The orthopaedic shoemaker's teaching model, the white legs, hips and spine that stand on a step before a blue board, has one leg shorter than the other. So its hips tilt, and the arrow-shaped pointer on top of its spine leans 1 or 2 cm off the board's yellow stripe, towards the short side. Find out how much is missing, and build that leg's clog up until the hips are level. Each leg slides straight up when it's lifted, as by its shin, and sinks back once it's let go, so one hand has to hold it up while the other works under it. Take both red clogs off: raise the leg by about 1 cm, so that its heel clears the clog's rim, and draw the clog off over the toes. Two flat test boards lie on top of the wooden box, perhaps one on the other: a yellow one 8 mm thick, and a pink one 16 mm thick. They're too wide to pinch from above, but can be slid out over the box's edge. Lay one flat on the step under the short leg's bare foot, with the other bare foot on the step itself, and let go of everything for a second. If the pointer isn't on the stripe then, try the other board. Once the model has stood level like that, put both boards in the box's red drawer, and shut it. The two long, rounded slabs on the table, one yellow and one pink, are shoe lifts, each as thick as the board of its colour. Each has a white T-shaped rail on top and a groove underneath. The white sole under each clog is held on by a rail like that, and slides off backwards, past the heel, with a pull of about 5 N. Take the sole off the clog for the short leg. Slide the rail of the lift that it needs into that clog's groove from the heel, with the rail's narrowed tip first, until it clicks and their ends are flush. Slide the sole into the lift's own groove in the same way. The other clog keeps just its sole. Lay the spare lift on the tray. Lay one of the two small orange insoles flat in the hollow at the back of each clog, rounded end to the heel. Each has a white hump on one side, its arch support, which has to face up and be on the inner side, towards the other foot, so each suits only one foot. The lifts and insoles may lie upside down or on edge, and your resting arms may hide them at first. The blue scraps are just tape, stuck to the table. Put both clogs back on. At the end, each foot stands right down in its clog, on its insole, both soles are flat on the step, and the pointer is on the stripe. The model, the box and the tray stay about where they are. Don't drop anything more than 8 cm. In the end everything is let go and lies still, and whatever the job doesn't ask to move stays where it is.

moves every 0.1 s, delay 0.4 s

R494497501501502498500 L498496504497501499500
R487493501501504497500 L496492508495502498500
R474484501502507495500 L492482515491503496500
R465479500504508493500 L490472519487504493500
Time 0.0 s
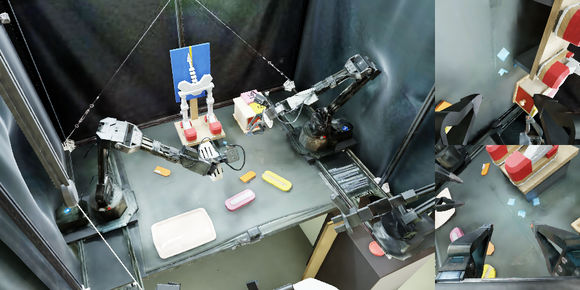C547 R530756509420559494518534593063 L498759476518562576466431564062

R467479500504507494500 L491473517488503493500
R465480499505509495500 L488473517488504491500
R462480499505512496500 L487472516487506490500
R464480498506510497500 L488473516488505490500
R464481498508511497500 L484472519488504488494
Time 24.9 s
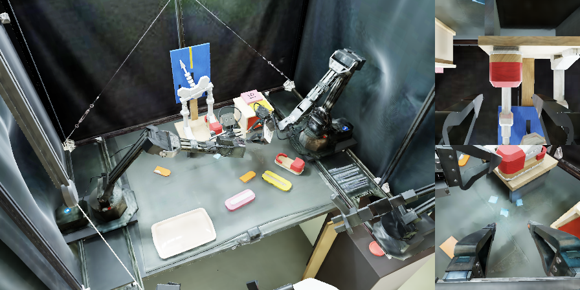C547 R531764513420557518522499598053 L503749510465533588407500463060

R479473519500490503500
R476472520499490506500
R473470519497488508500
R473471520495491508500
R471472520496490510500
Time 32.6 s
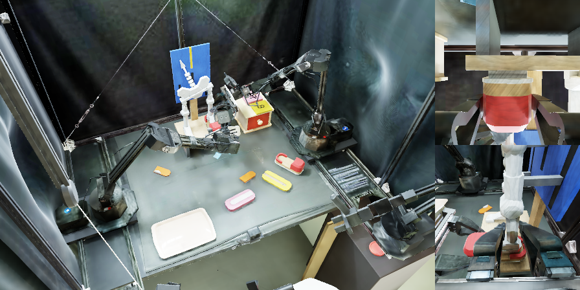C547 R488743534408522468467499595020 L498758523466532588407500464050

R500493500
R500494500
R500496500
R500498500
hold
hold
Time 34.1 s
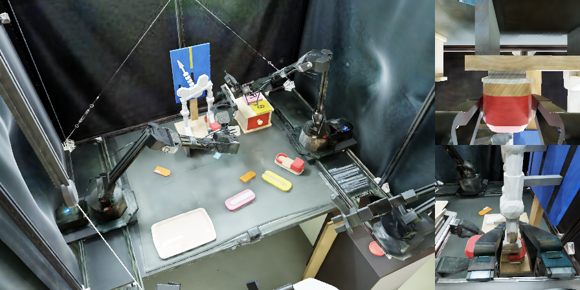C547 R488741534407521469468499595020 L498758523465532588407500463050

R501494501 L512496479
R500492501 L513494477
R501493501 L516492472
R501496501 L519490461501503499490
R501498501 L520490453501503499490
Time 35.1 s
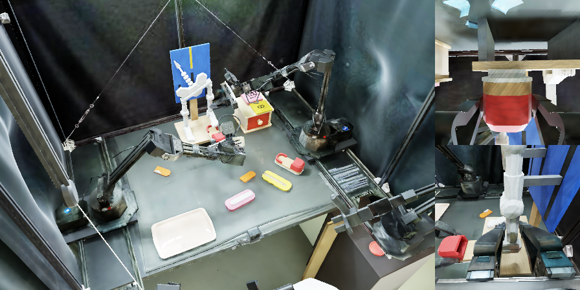C547 R488737533407520469468499595020 L502758504463533587408497462050

R501525502 L516492490503514497490
R501535502 L520495505504520497490
R502539502 L524496512505523497490
R504531503500500497518 L526497514505524497490
R506524503500500497518 L525497515504524497490
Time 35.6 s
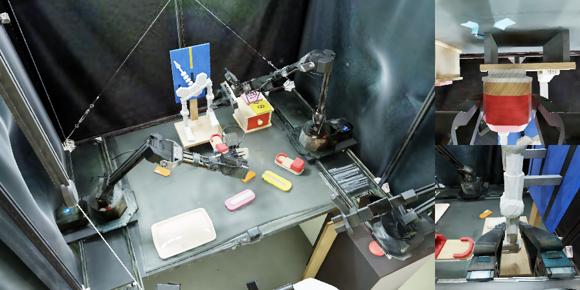C547 R488738533407519468468499595020 L506758491469533589405497468050

R517514506500501497521 L522501516503524498490
R528510506500500496509 L521506516503524498490
R532505503499504497505 L518511515501525499490
R531505500498508497500 L515515514500525500490
R523511491497513497500 L514513511500523500490
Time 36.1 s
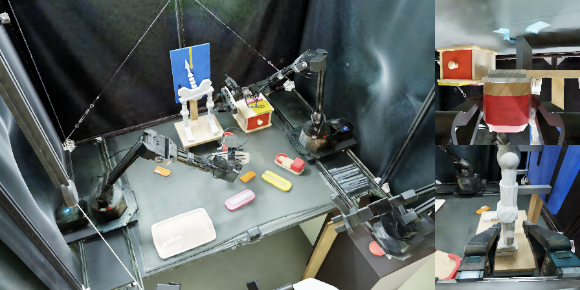C547 R488745535406518470469498595038 L514762496500531595400500500050

R516517487496517496500 L513513507500521500490
R513521480494518494500 L512514502500516500490
R514523480494518493500 L510517499501512500490
R517521483494519493500 L509514497502507500490
R520522486493519493500 L505517497502504501490
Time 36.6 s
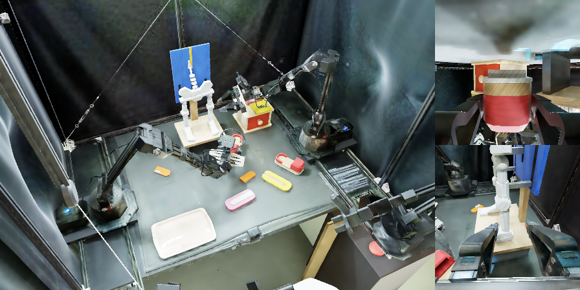C547 R499744540403518484484500599044 L519772502531533589406500533050

R524521486492519492500 L504511497
R526520488492519491500 L504505498
R529519488492519490505 L503503498
R531520488491518490505 L503503498
R533520489491518489500 L503502498
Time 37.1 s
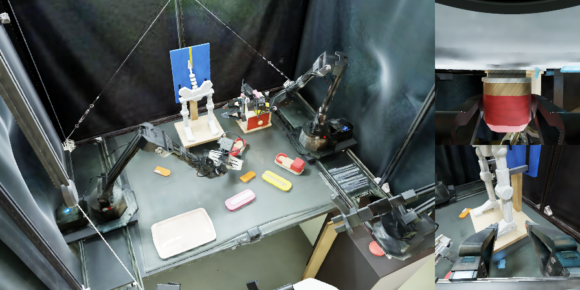C547 R504748536403522514516508598044 L521778503542533584410501544050

R535520491491518489500 L503502499
R536519492492517488500 L503501498
R536518493493517487500 L503500498
R536520495494516486500 L503500498
R534519496494515487500 L503500499
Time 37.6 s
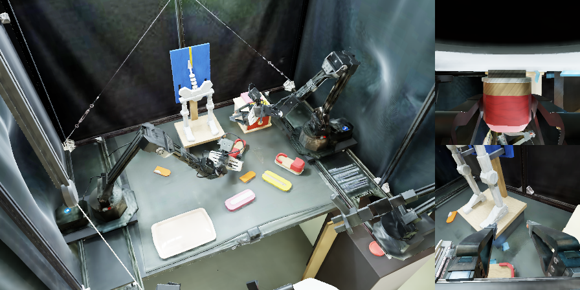C547 R517751534414534539547517587049 L521779503542533584411500545050

R533521500495515486500 L502501499
R532523503496514486500
R530523507497514486500
R527522508498512487500
R520518507499508489500
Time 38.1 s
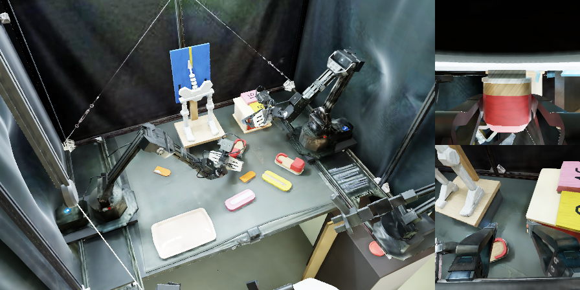C547 R533758533436552556573518567049 L522779503543532585411500545050

R516515507501506490500
R514514508501505491500
R511512507502504492500
R509510507502502493500
R508509506502501494500
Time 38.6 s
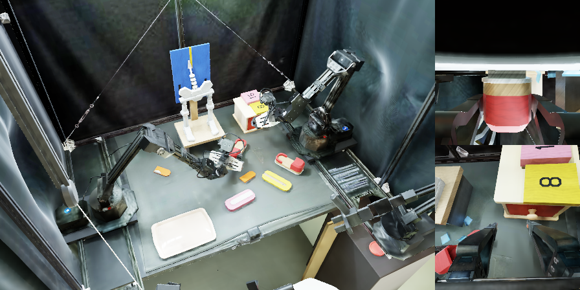C547 R546765536459566563588510547049 L522779503543532585411500545050

R506508505503500495500
R506508504503500495500
R507508505503500494500
R507509506503500494500
R506508506503500494500
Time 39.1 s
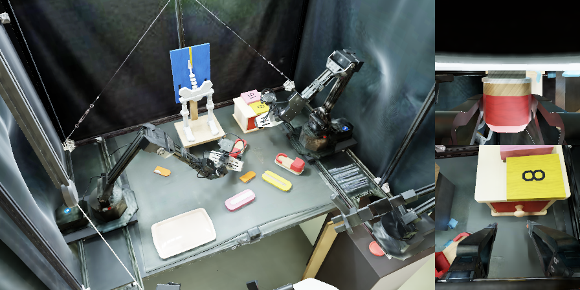C547 R551768539469570564592506538049 L522779503543532585411500545050

R504507504503498495500
R502505503503497496500
R501505502503496496500
R501505502503497496500
R500504502503496497500
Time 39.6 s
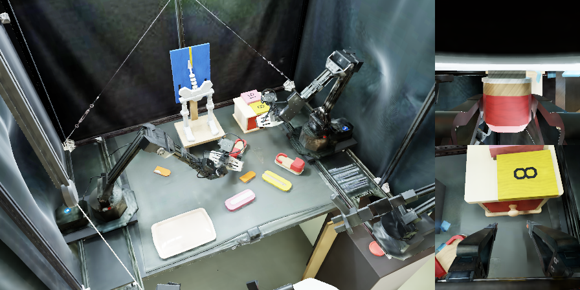C547 R554770540474572565594503534049 L522779503543532585411500545050

R500503502503497498500
R501503501502498498500
R502503500
hold
hold
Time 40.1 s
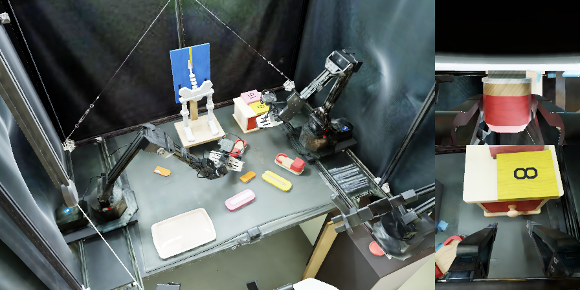C547 R554770541475571565594501535049 L522779503543532585411500545050

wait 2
R498503502
R497507506
R495513514 L499500501500500500514
R494518521 L499500501500500500509
R495516520 L499500501500500500510
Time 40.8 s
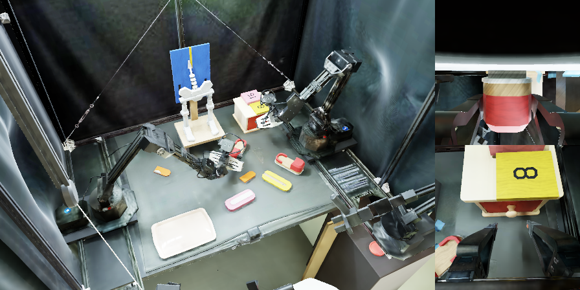C547 R554771541475571566593499536049 L522779503543532585411500545050

R496512515 L498500502
R498507508 L497495502
R500503505 L496490501
R501501503500502501460 L495479497
R501500502500502501460 L494468494
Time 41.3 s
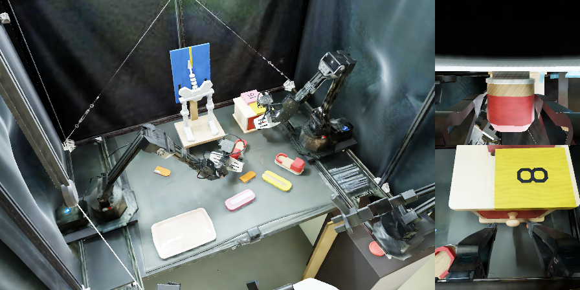C547 R552777546475571566593498537049 L523779502543532584411500546060

R504500498500502501474 L495466493
R504500492500501501487 L497472494
R509500480500502501487 L497482497
R514500471499502500487 L497487500
R515500466 L498491500
